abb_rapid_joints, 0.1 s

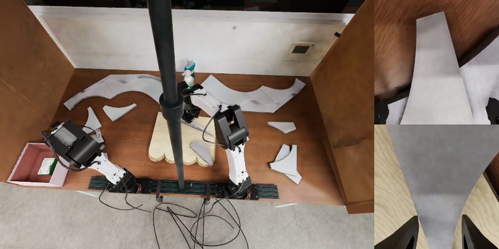R joints 34 121 98 -64 1 -17, 347 -15 79, 3 1 -100, 79 -61 1, 36. L joints 57 100 56 -46 -1 107, 154 490 24, 0 1 -100, -76 -65 -1, 86. Camera -147 -30 916, 48 3 -87, 5 -100 -1
T_ROB_R: MoveAbsJ [34.0,120.9,98.1,-64.4,0.6,-17.3], vmax, fine, tool0;
T_ROB_R: g_MoveTo 35.7;
T_ROB_L: MoveAbsJ [56.9,99.9,56.2,-45.7,-0.9,107.0], vmax, fine, tool0;
T_ROB_L: g_MoveTo 86.3;

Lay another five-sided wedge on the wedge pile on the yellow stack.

T_ROB_R: MoveAbsJ [34.0,122.3,98.2,-64.4,0.9,-16.8], vmax, fine, tool0;
T_ROB_R: g_MoveTo 0.0;
T_ROB_L: g_MoveTo 85.9;
